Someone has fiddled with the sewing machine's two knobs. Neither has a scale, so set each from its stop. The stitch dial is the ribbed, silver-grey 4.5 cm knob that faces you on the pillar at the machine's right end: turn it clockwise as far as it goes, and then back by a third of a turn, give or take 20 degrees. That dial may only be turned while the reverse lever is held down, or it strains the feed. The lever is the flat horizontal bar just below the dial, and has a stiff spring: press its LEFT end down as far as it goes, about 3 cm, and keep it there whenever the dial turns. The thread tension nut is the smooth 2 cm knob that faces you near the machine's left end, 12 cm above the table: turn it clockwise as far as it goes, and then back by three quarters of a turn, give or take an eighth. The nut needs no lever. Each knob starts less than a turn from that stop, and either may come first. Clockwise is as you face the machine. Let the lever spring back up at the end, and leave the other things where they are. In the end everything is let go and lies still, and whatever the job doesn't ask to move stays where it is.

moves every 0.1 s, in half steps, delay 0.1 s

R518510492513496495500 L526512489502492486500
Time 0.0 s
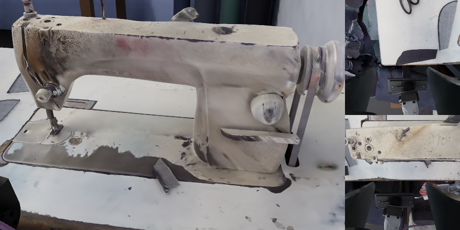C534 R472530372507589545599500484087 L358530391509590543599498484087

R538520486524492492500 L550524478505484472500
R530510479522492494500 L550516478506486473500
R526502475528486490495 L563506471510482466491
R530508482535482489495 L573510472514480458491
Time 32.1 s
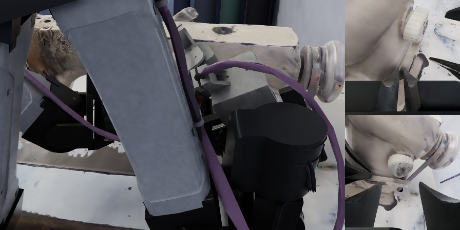C534 R538574351516501599587453486064 L528583360595513527528501404006

L477640495494500530500
L479644497494500530500
L477642495494500530500
L476638497493500529500
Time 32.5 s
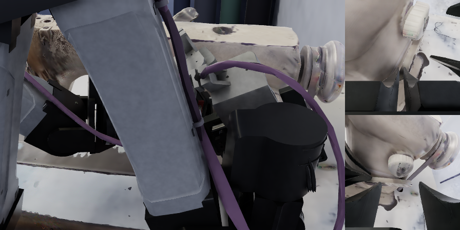C534 R538574351516501599587453486064 L528585360595513527527501404006

L479640497494498530500
L480644498494498530500
L480642498494498530500
L477634498493498529500
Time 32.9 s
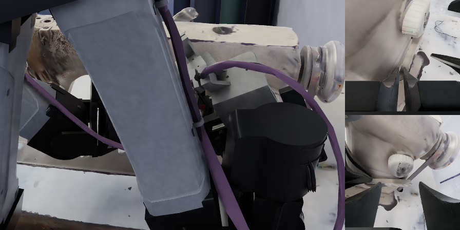C534 R538574351516501599587453486064 L529586360595513527527501404006

L474632498493498529500
L474632498494498530500
L474634498494498530500
L474632498493498529500
L474632498493498529500
L474634498494498530500
R502500515498500493493 L474632498494498530500
R504498528497500489493 L476632497493498529500
R507498534498500485500 L474632498493498529500
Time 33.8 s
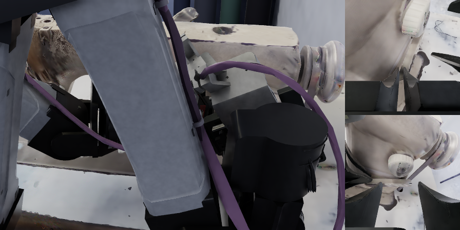C534 R538574352516501599587453487059 L529586360595513527527501404006

R508490535498500482500 L474634498494498530500
R511492529498502485500 L474634498493498529500
R511496526498502487500 L476632497493498529500
R512494525498502487500 L474634498494498530500
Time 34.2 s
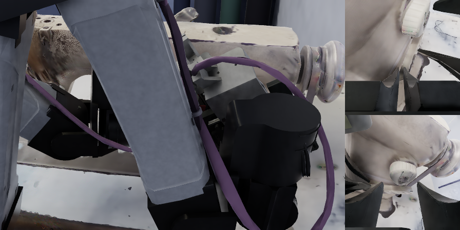C534 R538574356515501599584447488057 L529586360595513527527501404006

R512494522500502489500 L474632498493498529500
R512494522500502489500 L474634498494498530500
R512496519500502492500 L474634498494498530500
R510498515 L474632498493498529500
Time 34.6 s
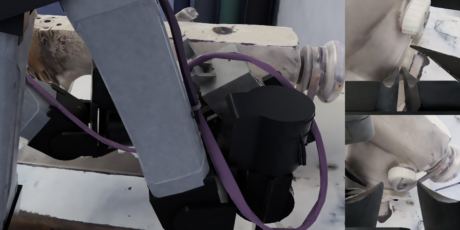C534 R539573359515501599581443488057 L529586360595513527527501404006

R509498511 L474632498493498529500
R507500510 L474634498494498530500
R507500510 L474634498494498530500
R506500508 L474632498493498529500
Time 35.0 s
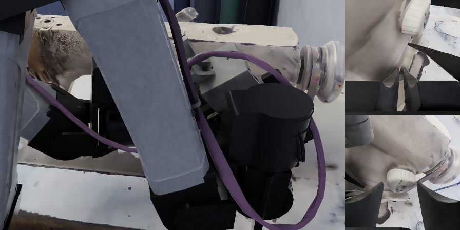C534 R539573360516501599580441488057 L529586360595513527527501404006

R506502505 L474632498493498529500
R503502503 L474632498494498530500
L474634498494498530500
L474632498493498529500
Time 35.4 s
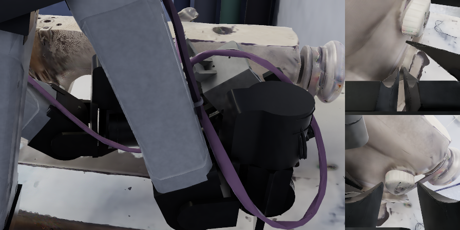C534 R540573360516501599580441488057 L529586360595513527527501404006

L474634498493498529500
L474634498494498530500
R500502500500500500486 L474634498494498530500
R500500500500500500486 L474632498493498529500
R500500500500500500492 L474632498493498529500
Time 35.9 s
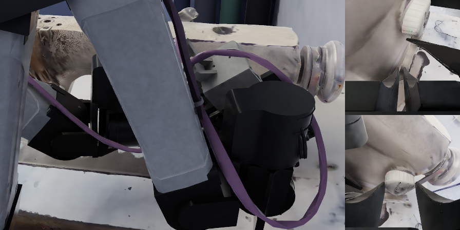C534 R540573360516501599580441487048 L529586360595513527527501404006

L474634498494498530500
L474634498494498530500
L474632498493498529500
R500500500500500500480 L474632498493498529500
R499500501500500500480 L474634498494498530500
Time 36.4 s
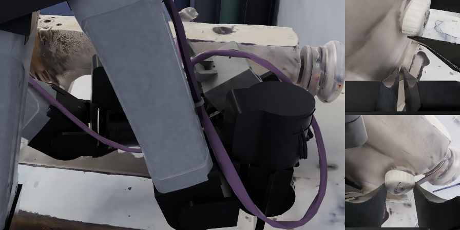C534 R540573360516501599580441487043 L529586360595513527527501404006

R499500501500500500481 L474634498494498530500
R500500500500500500481 L474634498494498530500
R499500501500500500481 L474632498493498529500
R499500501502500527490 L474632498493498529500
R499500501508500553490 L474632498494498530500
R500498500511500576490 L476634497494498530500
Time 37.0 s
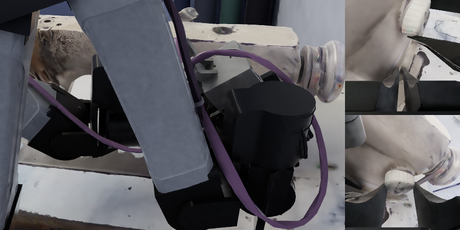C534 R540573360516501599582444487043 L529586360595513527527501404006

R500498500513500591490 L474632498493498529500
R499500501514500597490 L474632498493498529500
R500500500515500599490 L474634498494498530500
R500500500515500599490 L474634498494498530500
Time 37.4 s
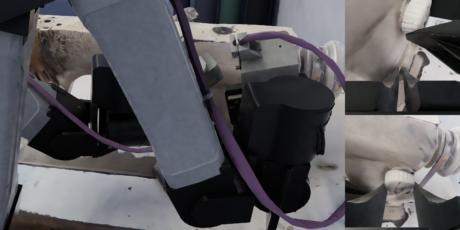C534 R539574360516502599597481485043 L529586360595513527527501404006

R500500500515500601490 L476632497493498529500
R500500500515500601490 L474632498493498529500
R500500500514500603490 L474634498494498530500
R500500500514500603490 L474634498494498530500
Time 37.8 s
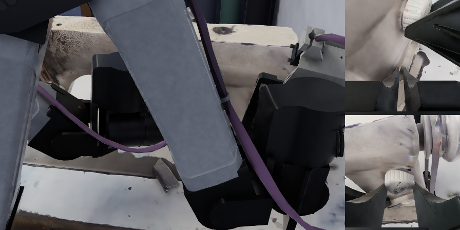C534 R539575361515502599595527485043 L529586360595513527527501404006

R500500500515502601490 L474632498493498529500
R500500500515502601490 L474634498493498529500
R500500500515502604490 L474634498494498530500
R501500501515502604490 L474634498494498530500
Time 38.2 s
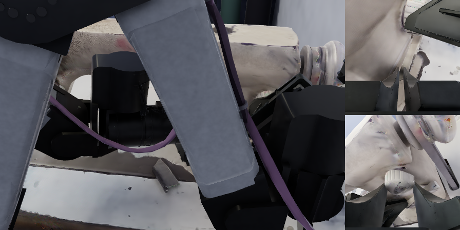C534 R538575361514501599573567489043 L529586360595513527527501404006

R501500501515502604490 L474634498493498529500
R501500501515502604490 L474634498493498529500
R501502501515500604490 L474632498494498530500
R501502501515500604490 L474632498494498530500
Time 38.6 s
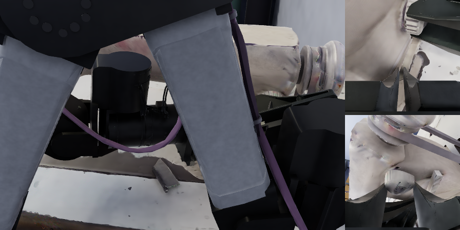C534 R537575361514501599535594494043 L529586360595513527527501404006

R501502501514500606490 L474634498493498529500
R501502501514500606490 L474634498493498529500
R501502501514500606490 L474632498494498530500
R501502501512500584490 L474632498494498530500
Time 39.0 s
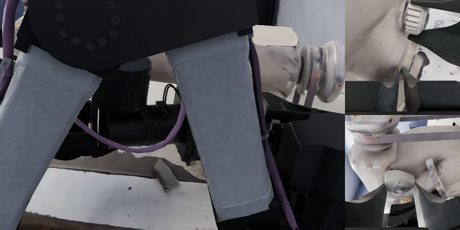C534 R536574361514500599489599501043 L529586360595513527527501404006

R501502501509500563490 L474632498493498529500
R501502501505502545490 L474632498493498529500
R501502501504502537490 L474634498494498530500
R501502501502502527515 L474632498494498530500
